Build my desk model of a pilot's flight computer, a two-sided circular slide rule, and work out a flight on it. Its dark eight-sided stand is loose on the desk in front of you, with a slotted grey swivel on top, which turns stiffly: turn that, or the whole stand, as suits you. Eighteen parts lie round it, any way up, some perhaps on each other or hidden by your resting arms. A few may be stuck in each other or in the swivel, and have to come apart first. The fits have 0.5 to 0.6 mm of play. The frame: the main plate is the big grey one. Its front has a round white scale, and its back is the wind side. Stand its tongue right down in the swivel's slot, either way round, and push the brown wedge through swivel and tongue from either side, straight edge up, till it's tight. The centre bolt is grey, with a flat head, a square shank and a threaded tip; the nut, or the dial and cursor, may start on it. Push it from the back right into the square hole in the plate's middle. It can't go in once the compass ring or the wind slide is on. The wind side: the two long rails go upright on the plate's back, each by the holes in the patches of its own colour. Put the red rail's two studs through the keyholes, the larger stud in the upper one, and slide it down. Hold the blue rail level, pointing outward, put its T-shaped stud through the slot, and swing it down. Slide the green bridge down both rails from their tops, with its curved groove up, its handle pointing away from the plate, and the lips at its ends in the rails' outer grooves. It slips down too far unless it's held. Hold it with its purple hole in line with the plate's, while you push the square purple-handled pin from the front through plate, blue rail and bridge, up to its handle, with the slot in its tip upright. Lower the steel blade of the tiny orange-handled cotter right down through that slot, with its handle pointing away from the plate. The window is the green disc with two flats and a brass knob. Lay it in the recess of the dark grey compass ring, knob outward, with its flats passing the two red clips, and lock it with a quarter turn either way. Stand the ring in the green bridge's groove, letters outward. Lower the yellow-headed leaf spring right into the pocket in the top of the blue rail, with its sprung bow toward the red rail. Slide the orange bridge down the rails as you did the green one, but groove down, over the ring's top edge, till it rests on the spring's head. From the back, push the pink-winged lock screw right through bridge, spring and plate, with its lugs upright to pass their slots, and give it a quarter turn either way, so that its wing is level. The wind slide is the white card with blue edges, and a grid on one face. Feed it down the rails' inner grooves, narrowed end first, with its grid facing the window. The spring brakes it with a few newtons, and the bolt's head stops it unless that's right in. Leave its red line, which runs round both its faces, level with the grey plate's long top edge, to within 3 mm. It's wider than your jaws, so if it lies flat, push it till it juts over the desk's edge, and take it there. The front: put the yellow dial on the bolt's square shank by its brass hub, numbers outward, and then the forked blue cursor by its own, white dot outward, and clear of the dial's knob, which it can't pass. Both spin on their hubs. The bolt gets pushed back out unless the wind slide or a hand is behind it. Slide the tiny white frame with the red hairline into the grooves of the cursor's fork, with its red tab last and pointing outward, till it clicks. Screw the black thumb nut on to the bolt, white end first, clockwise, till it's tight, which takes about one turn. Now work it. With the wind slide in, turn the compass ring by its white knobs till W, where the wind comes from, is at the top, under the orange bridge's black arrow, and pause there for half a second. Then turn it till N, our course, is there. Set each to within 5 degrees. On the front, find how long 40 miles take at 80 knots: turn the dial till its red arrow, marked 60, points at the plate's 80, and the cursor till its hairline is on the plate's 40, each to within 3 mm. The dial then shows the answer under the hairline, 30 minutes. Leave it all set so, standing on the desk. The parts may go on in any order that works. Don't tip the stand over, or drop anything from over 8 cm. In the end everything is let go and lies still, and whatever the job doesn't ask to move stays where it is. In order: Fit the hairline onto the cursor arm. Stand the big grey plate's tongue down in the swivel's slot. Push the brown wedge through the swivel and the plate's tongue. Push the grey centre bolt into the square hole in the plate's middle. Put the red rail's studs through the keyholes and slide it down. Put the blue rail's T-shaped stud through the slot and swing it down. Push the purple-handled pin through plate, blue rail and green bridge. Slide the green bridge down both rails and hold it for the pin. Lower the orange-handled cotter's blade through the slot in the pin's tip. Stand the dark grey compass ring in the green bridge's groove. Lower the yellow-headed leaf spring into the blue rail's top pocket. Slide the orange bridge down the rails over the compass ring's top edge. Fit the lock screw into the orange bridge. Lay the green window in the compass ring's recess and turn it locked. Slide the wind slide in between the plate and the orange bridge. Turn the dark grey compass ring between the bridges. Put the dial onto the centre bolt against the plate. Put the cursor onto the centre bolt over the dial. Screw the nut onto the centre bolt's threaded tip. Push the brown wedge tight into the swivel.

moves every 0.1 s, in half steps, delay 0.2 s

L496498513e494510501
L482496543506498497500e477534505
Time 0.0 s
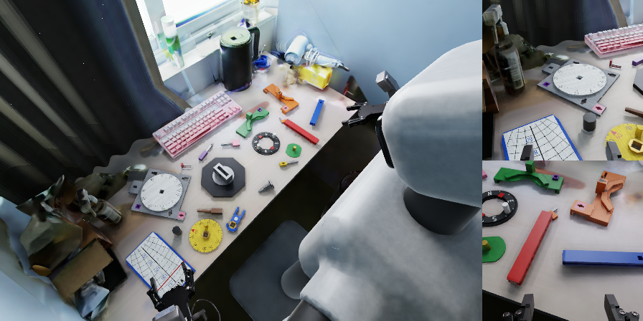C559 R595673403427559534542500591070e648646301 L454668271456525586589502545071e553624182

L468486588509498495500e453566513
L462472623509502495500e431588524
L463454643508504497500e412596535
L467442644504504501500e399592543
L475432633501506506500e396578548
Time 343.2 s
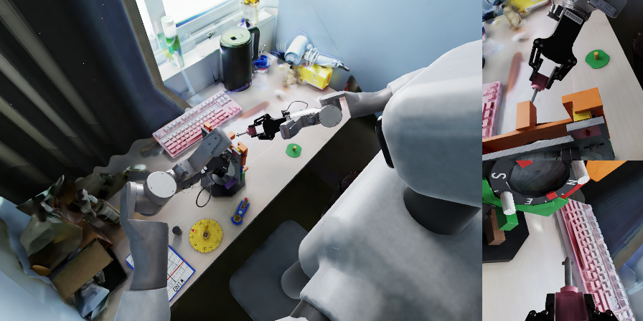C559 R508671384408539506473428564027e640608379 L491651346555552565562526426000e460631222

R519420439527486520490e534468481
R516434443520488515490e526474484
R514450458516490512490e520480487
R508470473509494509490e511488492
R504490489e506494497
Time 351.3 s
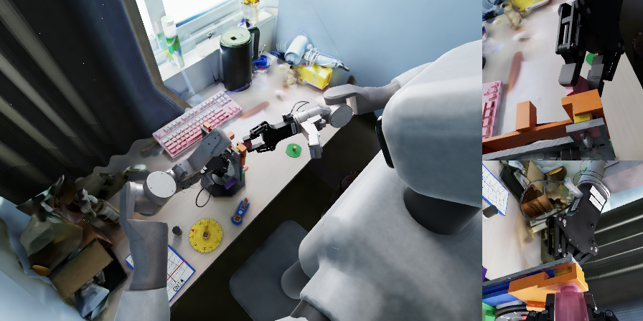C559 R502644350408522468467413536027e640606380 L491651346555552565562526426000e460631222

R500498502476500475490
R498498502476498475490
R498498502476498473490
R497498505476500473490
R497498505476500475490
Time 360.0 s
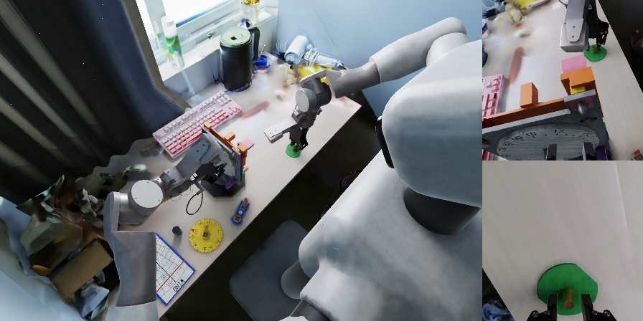C559 R551697383500600500459500591023e621591389 L486649341555552565562526426025e459627216

R500510500e488492502
R500506502
R500506502
R500508500
R500506500
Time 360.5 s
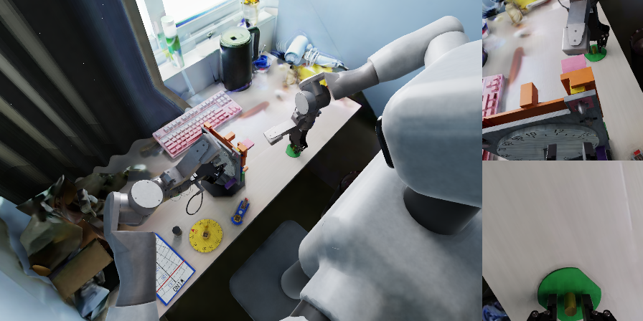C559 R551699383500600500459500591023e619591389 L486649341555552565562526426025e459627216

R500504498500500498477
R500502498500500500477
R500502500500500500488
R502502498500500500490
R502502498500500500490
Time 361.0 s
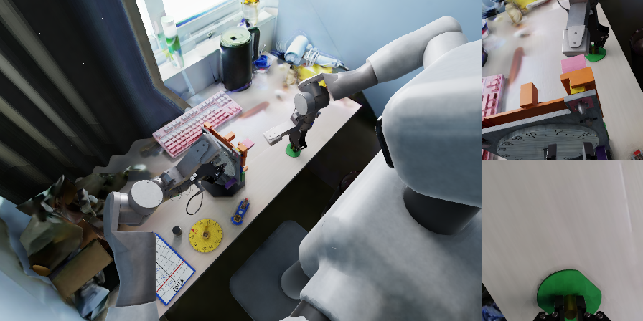C559 R551700384500600500459500591011e619591390 L486649341555552565562526426025e459627216

R502502498498500500490
hold
hold
hold
hold
hold
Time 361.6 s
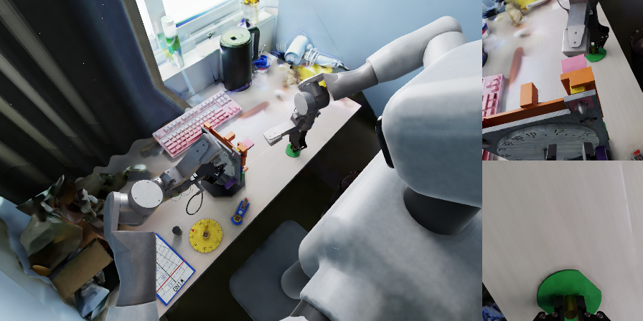C559 R551700383500600500459500591011e619591390 L486649341555552565562526426025e459627216

hold
L496500501500500502475
L492500501501500504475
L484498502503498506487
L478496503505496507500
L472496504506494511500
L470496504506494513500
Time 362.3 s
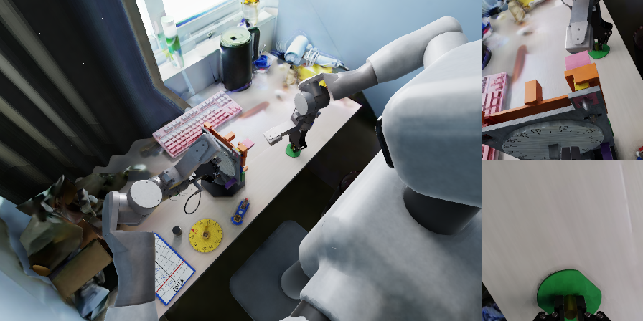C559 R551700383499600500459500591011e619591390 L484649341553553567562529427000e459626215

L474494504511490521500
L474496504516488528500
L486500500515488530500
L490502501515488530500
L498502500515488530500
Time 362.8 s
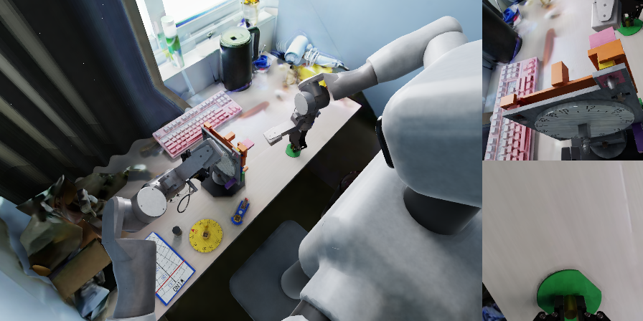C559 R551700383499600500459500591011e619591390 L476648343535554576561548437000e459624211

L502504498514488528500
L508508499514488528500
L508510499515486530500
L514512500514488528500
L516514500514490528500
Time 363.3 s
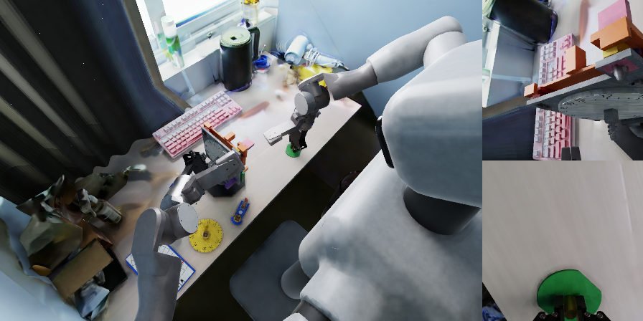C559 R551700383499600500459500591011e619591390 L473648345509548587550574455000e462622205

L515516504514488526500
L519520505514488524500
L520522509514490524500
L520526509511490523500
L518530512509490517500
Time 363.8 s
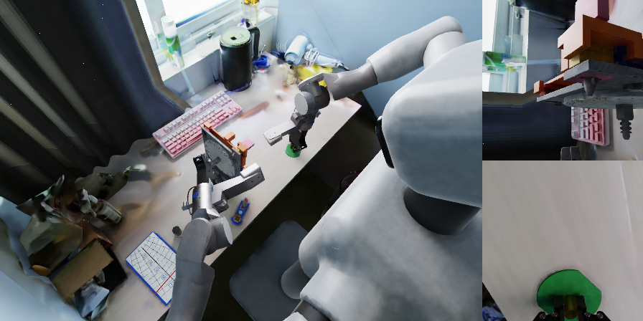C559 R551700383499600500459500591011e619591390 L474650346485533593531591473000e465628205

L518532513508494513500
L514530514506494511500
L510530513503494508500
L509520509
L509516507500500502500
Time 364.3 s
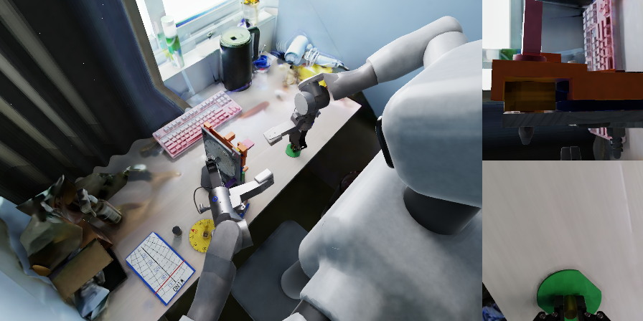C559 R551700383499600500459500591011e619591390 L477656350473521594517597483000e469637210

L507510509501500504500
L509510509500498502500
L507506507
L509504509
L507502509
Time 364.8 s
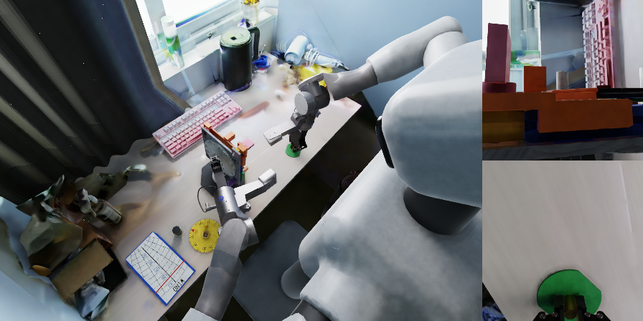C559 R551700383499600500459500591011e619591390 L478658352472520594515598484000e470640213

L507502507
L505502503
L502502502
hold
hold
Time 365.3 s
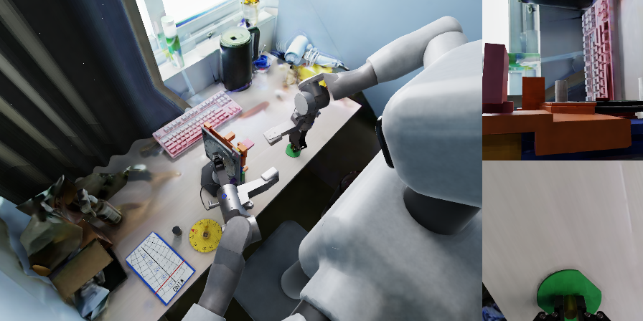C559 R551700383499600500459500591011e619591389 L480659353472520594515598484000e471642215

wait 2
R502494500
R502486500
R498480502
R496478503
R498486500
R498494500
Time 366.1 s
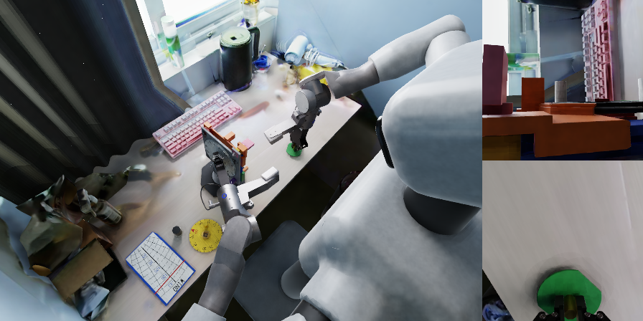C559 R551698383500600499459501591011e620590389 L480659353472520594515597484000e471642215

hold
R498496502
R498496502
hold
R497498496498502498490e498500500
R496498486488512498490e494504501
R490494471473522496490e490508503
R478486459459530496490e486512504
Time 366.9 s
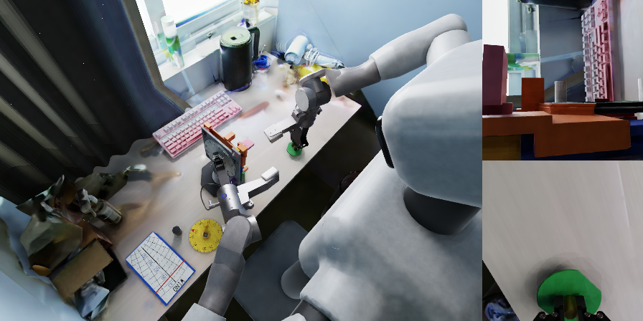C559 R551696382501600497461503592011e620590389 L480659353472520594515597484000e471642215

R456472450449536499490e482516505
R438454447442540503490e481518505
R420432449439540509490e480518503
R407416461439540513490e482518503
R403408474442536517490e482520503
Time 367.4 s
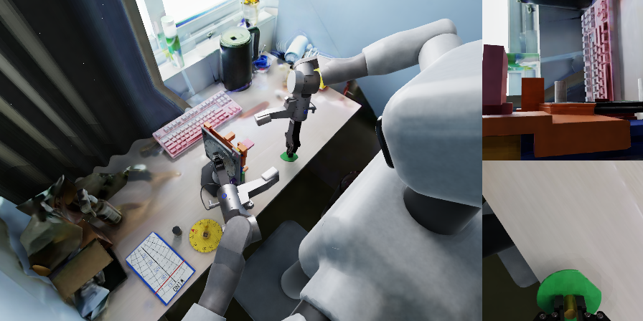C559 R541688368494588453489546588011e616593390 L480659353472520594515597484000e471642215

R413410489450530517490e484518502
R433426500462522514490e488514502
R460454504477512509490e492510501
R484484502492506503490e496504501
R496498501
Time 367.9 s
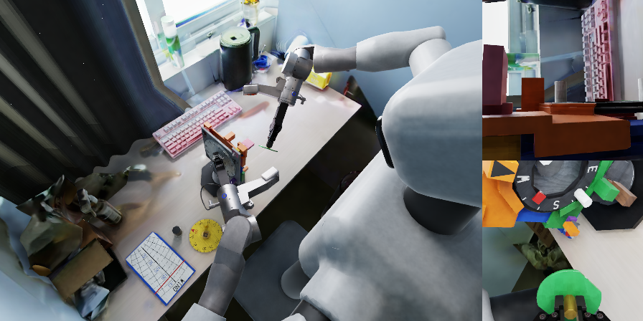C559 R521666363467557425501580560011e613597391 L480659353472520594515597484000e471642215

hold
hold
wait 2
R491498495497500505490e496506501
R468498491490502512490e486524500
R439500483479508521490e473548498
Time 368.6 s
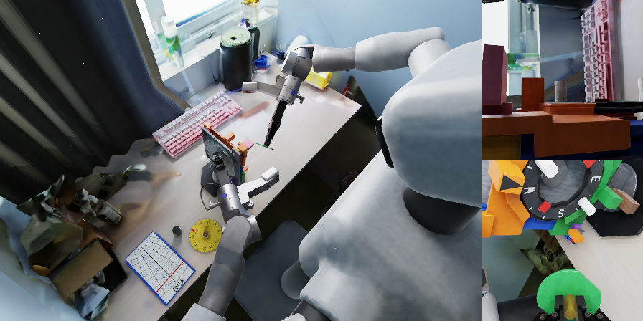C559 R519665363465555424501581559011e612598390 L480659353472520594515597484000e471642215

R420504477472512528490e467568493
R416508478466518531490e465586485
R419512486462524532490e470596476
R433520496462526530490e477596469
R448524506465528525490e483588464
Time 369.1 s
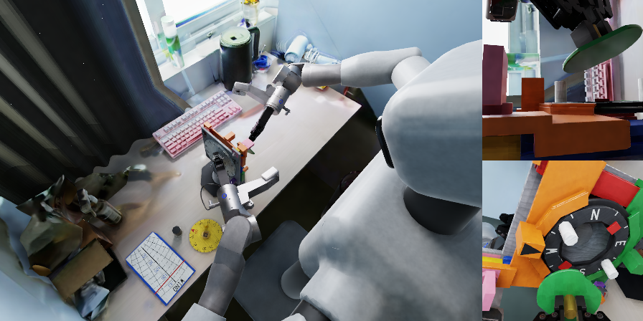C559 R501663360446527420485590541011e606611389 L480659353472520594515597484000e471642215

R465526509472524518490e491572467
R483522507481516511490e496546476
R494512503492508503490e501520490
R500504500
hold
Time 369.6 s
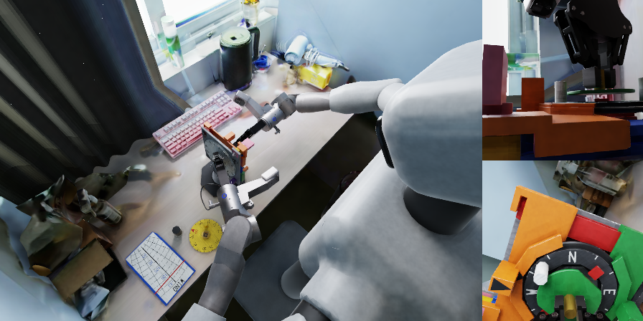C559 R491667362429499429475594523011e603628382 L480659353472520594515597484000e471642215

hold
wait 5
R500500500498498500490
R500500502498496500490
R496502501
R494500499
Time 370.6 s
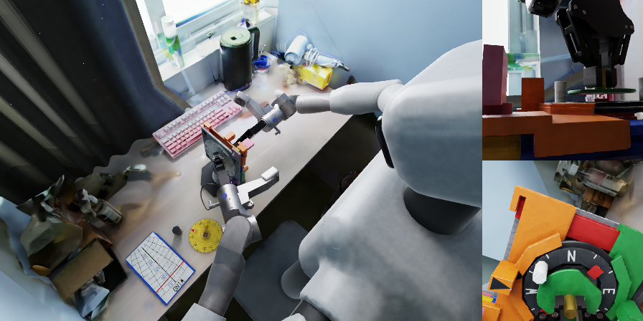C559 R492667362430498429475594522011e603629382 L480659353472520594515597484000e471642215

R495500495
R493500495
R493498493
R493498493
R493498493
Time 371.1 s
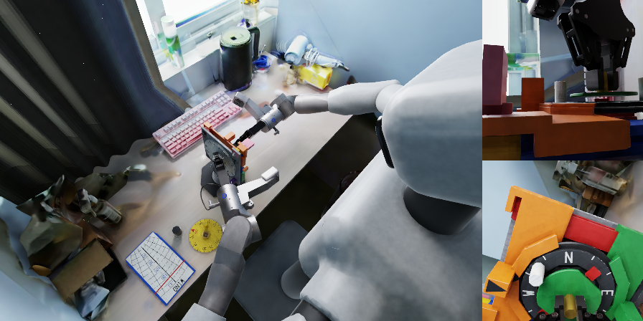C559 R491668361430498428475594522011e602629382 L480659353472520594515597484000e471642215

R491498493
R493498493
R495498495
R495498495
R495498495
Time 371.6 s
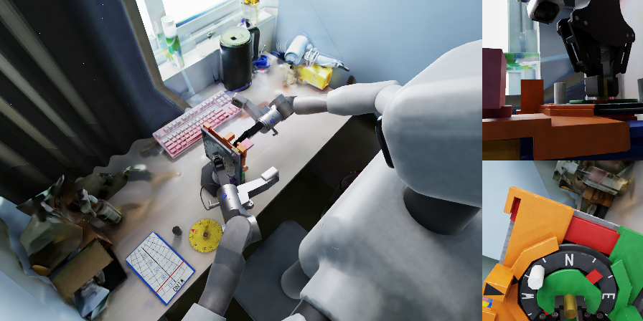C559 R490667360430498428475594522011e601629381 L480659353472520594515597484000e471642215

R497498494
R497498494
R497498494
R497498494
R497498494
R497498494
R497498494
R497498494
R497498494
R497498494
R497498494
R497498496
R500498498
R502498502
R505498503
R505502505
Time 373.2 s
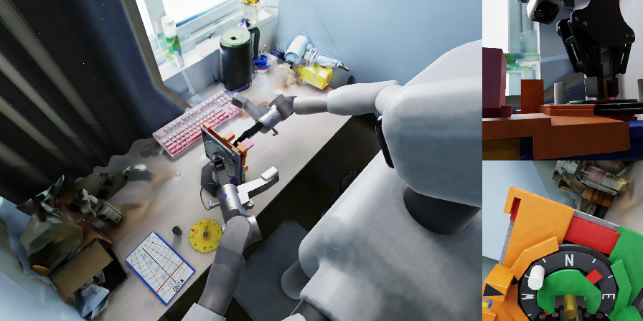C559 R490667360430498428475594522011e601629381 L480659353472520594515597484000e471642215

R505502507
R503502508
R503500508
R503500504
hold
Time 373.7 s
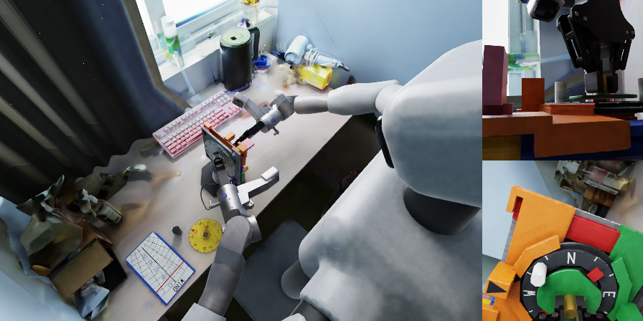C559 R491667361430498428475594522011e602629381 L480659353472520594515597484000e471642215

hold
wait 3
R498500500498500500490
R495500497
R493500495
R495500497
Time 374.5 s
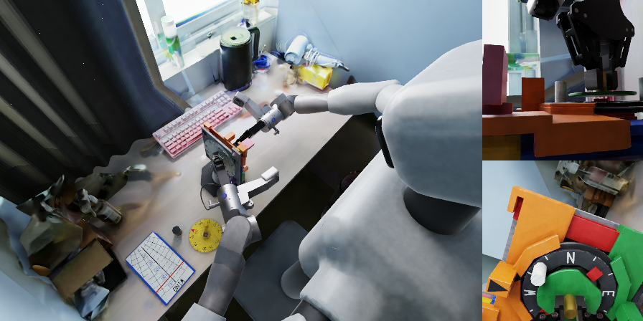C559 R491667361430497428474594521011e602629382 L480659353472520594515597484000e471642215

R497500496
R497500496
R495500495
R495502495
R497502494498500498490
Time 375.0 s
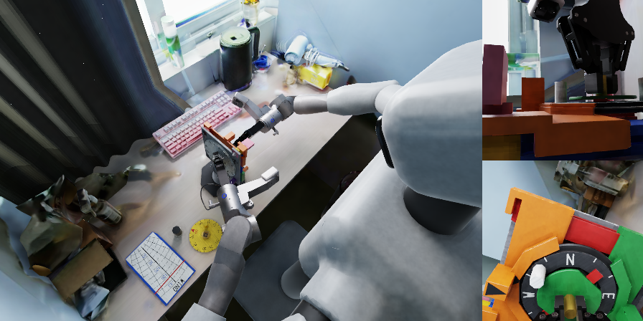C559 R490667361430497428475594521011e601629381 L480659353472520594515597484000e471642215

R499502496497500496490
R500500498502500500490
R502500500507500507490
R502500500500500502490
R500498500493500493490
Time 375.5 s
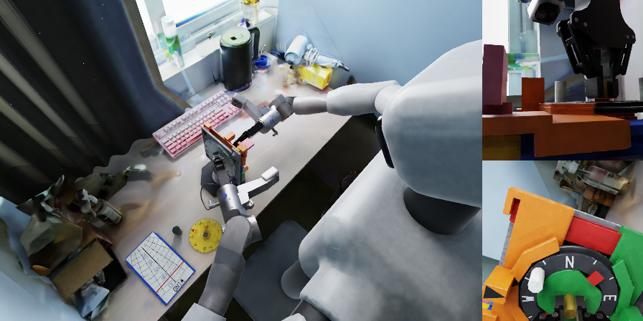C559 R489667360430498428474594522011e601629381 L480659353472520594515597484000e471642215

R500500500495500497490
R500498500502500502490
R498500502505502503490
R498500502505500503490
R498500502498500498490
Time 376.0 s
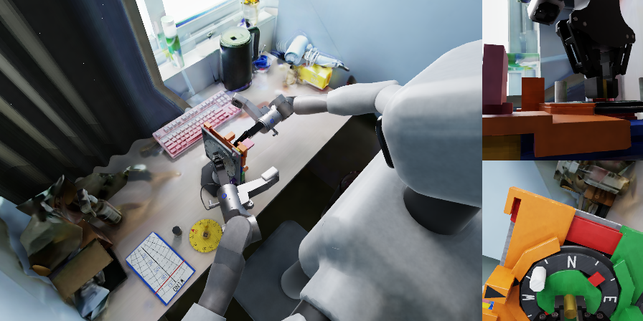C559 R490667360430498428475594521011e601629381 L480659353472520594515597484000e471642215

R496500503493500493490
R498502502498500500490
R498502502505500507490
R500502500
R500502498498502498490
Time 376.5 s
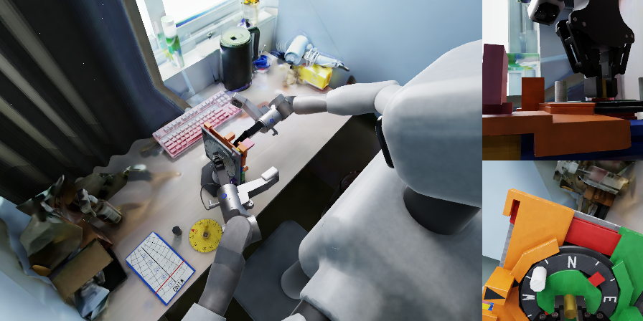C559 R489667360431498428475594521011e601629381 L480659353472520594515597484000e471642215

hold
R502500498
R500500498
R497500496
R497500496
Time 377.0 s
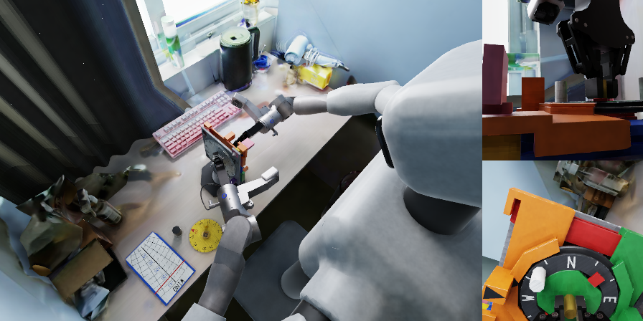C559 R489667360430498429475594522011e601629381 L480659353472520594515597484000e471642215

R497500496
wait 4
R500500498498498498490
R500500498497498496490
R500500498505498503490
R500500498512498510490
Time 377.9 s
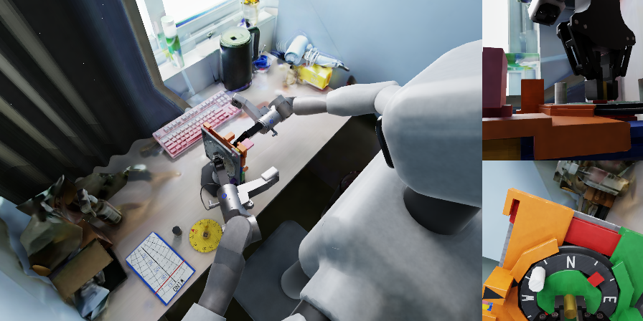C559 R489667360430497428476595520011e601630381 L480659353472520594515597484000e471642215

R500500500519498517490
R500500500526500524490
R500500498526500526490
R500500498526500526490
R500500498524500527490
